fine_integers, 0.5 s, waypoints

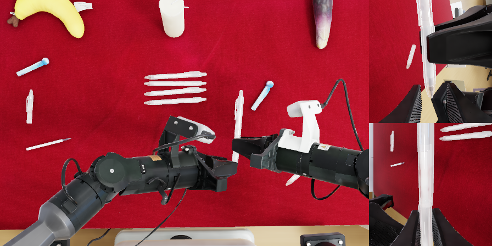R 249 -109 210, 20 79 -58, 12 -61 -79, 10. L 210 -80 212, 3 -85 -52, -23 -52 82, 21. Camera 257 -10 853, 5 0 -100, -2 -100 -1
24865,-10867,20965,-22043,-266,-2904,989,21045,-8015,21150,21147,-2278,1719,2102

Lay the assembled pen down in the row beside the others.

24865,-10868,20996,-22054,-251,-2923,0,22001,-9210,20390,21174,-2094,1906,2232
